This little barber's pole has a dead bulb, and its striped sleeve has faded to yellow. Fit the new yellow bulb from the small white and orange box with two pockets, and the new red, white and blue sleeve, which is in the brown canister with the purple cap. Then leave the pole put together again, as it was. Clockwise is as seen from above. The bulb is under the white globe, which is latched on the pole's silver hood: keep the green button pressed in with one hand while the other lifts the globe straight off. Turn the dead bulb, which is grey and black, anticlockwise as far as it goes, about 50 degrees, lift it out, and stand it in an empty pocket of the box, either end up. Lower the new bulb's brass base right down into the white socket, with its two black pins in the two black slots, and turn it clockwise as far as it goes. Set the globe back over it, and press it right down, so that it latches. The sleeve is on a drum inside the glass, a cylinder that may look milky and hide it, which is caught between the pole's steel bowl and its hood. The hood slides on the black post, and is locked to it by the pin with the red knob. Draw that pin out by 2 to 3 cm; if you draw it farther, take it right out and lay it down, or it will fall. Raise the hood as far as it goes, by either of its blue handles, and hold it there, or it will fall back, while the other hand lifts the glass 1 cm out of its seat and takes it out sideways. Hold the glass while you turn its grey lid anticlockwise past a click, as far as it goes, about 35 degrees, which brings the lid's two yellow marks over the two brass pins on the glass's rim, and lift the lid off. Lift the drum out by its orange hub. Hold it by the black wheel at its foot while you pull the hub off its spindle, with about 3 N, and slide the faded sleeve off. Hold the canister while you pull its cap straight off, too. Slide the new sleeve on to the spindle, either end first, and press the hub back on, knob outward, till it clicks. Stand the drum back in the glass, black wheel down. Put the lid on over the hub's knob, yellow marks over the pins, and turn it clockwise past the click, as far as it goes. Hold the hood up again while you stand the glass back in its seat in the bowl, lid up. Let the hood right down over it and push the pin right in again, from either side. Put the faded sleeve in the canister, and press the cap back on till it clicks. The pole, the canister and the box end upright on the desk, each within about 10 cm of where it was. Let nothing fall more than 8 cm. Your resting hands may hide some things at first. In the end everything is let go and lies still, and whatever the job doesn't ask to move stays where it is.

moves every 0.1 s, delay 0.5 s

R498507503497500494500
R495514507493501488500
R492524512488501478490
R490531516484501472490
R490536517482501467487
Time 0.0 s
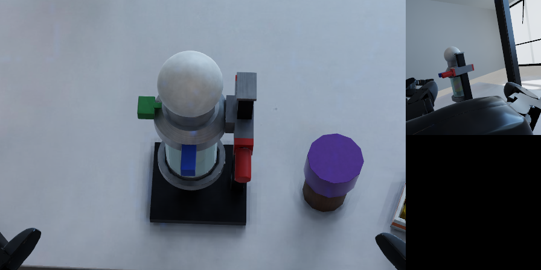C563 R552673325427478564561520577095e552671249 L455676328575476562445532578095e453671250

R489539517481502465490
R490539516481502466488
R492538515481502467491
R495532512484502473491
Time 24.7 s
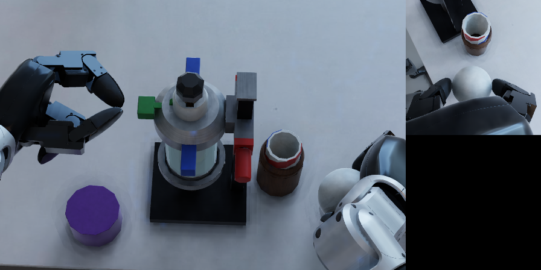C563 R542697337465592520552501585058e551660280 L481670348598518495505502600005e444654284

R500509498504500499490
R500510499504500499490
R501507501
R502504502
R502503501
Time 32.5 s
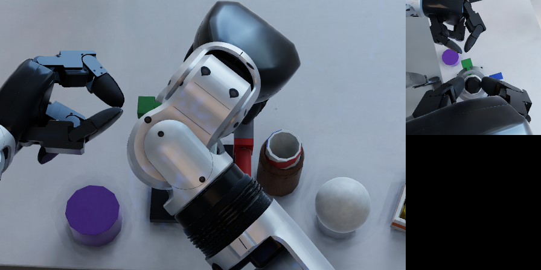C563 R501656347458590514531500595023e520640293 L481670348598518495505502600005e444654284

R500504499498480500490
R500503500498481500490
R501503500498481500490
R501503499498480500490
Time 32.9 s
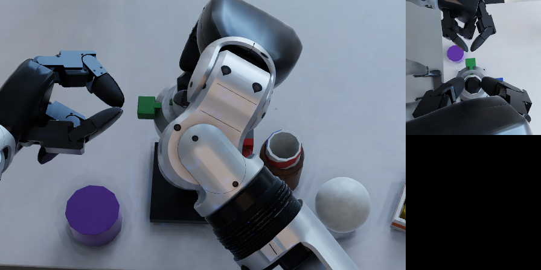C563 R501656347456590505508499600023e525642294 L481670348598518495505502600005e444654284

R501504500499480501490
R501503500499481501490
R501503500498484501490
R501503500498486501490
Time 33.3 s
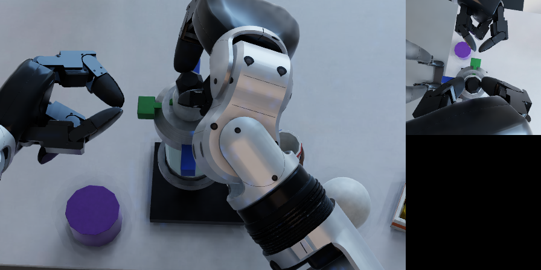C563 R501656348457590494485499599023e530643294 L481670348598518495505502600005e444654284

R501503500498487501490
R501503500499487501490
R501503500499488501490
R501503501499488501490
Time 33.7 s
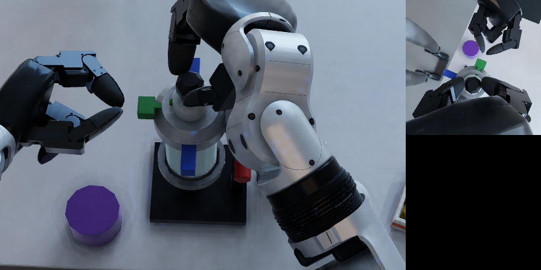C563 R501656348460590485462499593023e533643295 L481670348598518495505502600005e444654284

R501503501498492501490
R502503501498497501490
R502503501
R501503500
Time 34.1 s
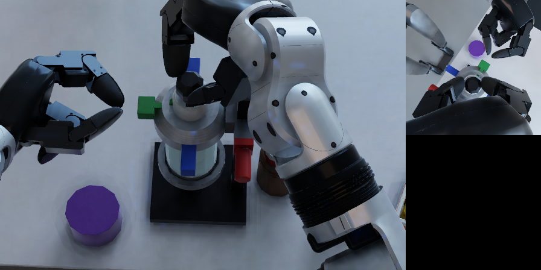C563 R501656348463590478448499585023e535641296 L481670348598518495505502600005e444654284

R501503500
R502503501
R502503501
R501503501
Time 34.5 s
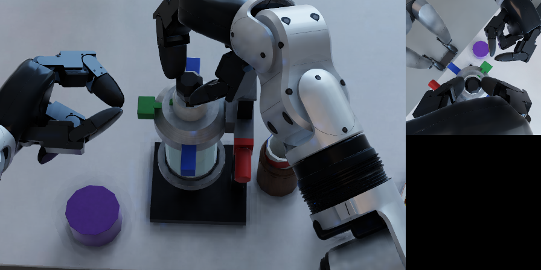C563 R501656348465590475442500581023e535639296 L481670348598518495505502600005e444654284

R501501500499502502490
R502498500499504502490
R501496500499505502490
R501494500500505501490
R501494501500504501490
R501494501
R501495501
R501495501
R501495501
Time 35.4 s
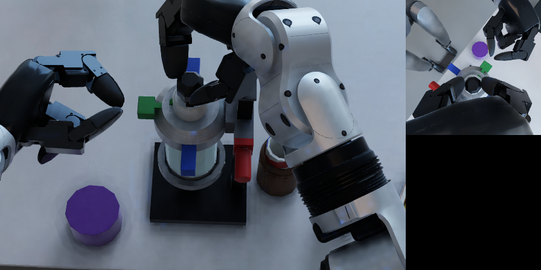C563 R501656348463590475445500584023e535640296 L481670348598518495505502600005e444654284

R501495501
R501495501
R501496501
R501497501
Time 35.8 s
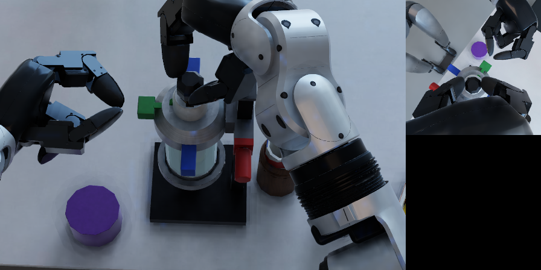C563 R501656348463590476447501585023e535640296 L481670348598518495505502600005e444654284

R501498501
hold
hold
hold
hold
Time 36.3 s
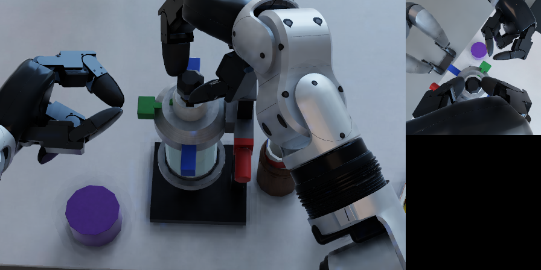C563 R501655348462589476447500585023e535640296 L481670348598518495505502600005e444654284

R500493500
R500486500
R500483500
R500484500
R501486494500501500490
R503487489500503500490
R512482476501509500490
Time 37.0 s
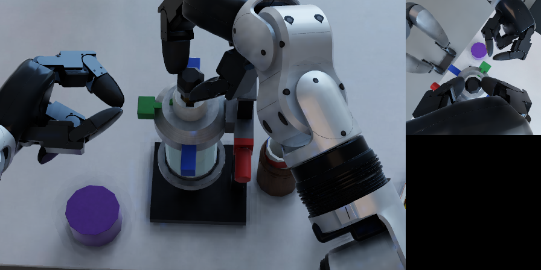C563 R501652348462590476447500585023e535639297 L481670348598518495505502600005e444654284

R519479465500515500490
R532488465502522501490
R541500470502526502490
R546521487502526502490
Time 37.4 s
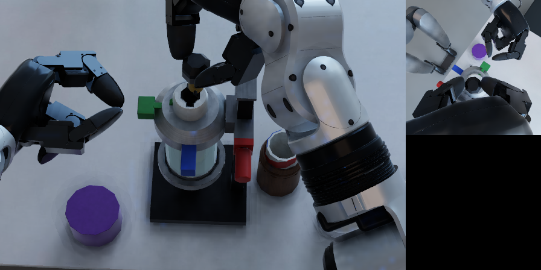C563 R503646347462590477449500586023e537638297 L481670348598518495505502600005e444654284

R543532502502523501490
R543540511501521501490e520523479
R545540515502522501490e517520479
R545542515501521502490
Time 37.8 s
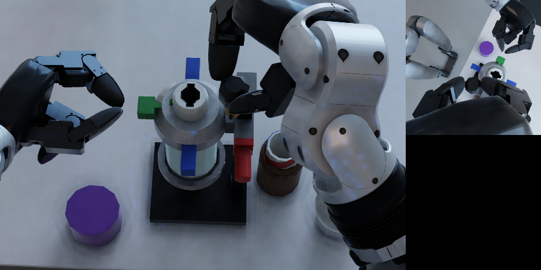C563 R515643335459590486471502596023e545643294 L481670348598518495505502600005e444654284

R545545515500522502490
R547545515500522501490
R547546515500522501490
R546547514500521501490
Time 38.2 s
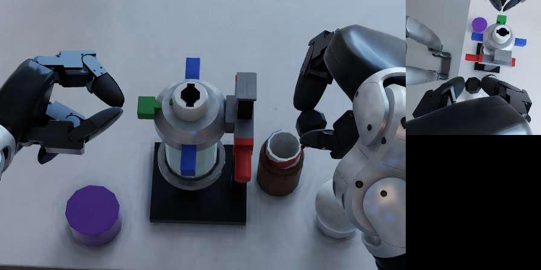C563 R531655336457590500498499600023e553652286 L481670348598518495505502600005e444654284

R546549513500521501490
R542547511499520500490
R539547509498518500490
R523540505499511500490
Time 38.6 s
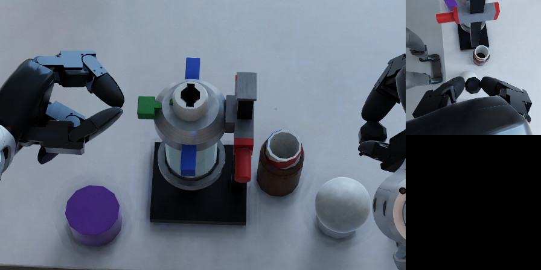C563 R548670341458590512525498597023e555657281 L481670348598518495505502600005e444654284

R509536501499504501490
R500524498
R497513498
R496506499
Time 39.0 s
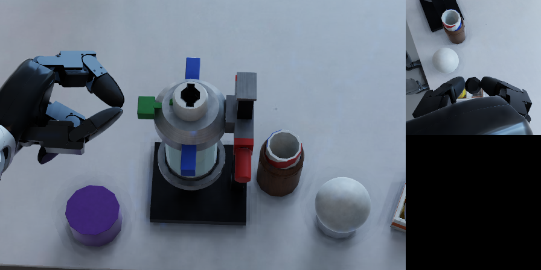C563 R564684346462590523548498588023e553658281 L481670348598518495505502600005e444654284

R496505499
R496505499
R496504499
R497503499
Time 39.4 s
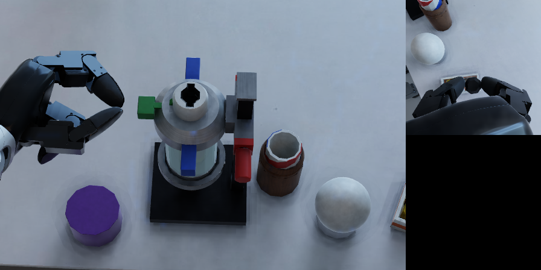C563 R567692346462589525552498585023e552657282 L481670348598518495505502600005e444654284

R498502499
R499502499
R500502499
hold
